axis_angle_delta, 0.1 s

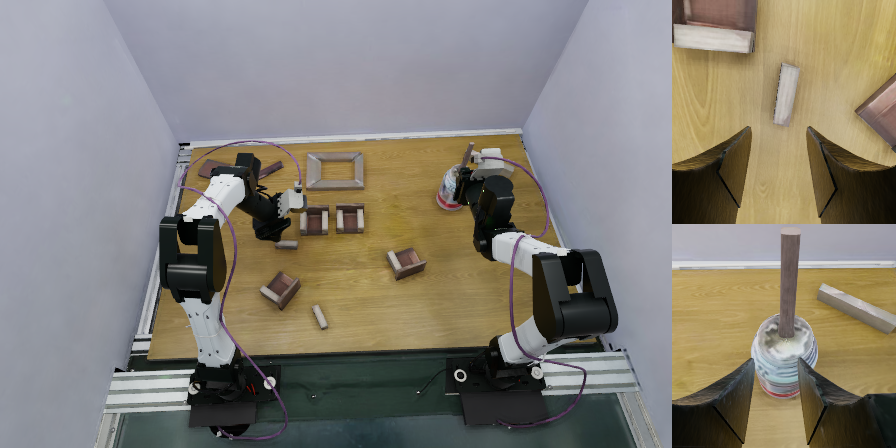R 453 -288 173, 99 -1 -17, 0 -100 1, 34. L 376 206 76, 3 -52 -85, -100 -9 2, 44. Camera -171 49 970, 53 0 -85, -4 -100 -2

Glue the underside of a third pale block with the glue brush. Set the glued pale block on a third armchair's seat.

right position: 0.8 -0.2 3.6; rotation: 0.07 -0.93 0.36 5.8; gripper: 3.4
left gripper: 4.4
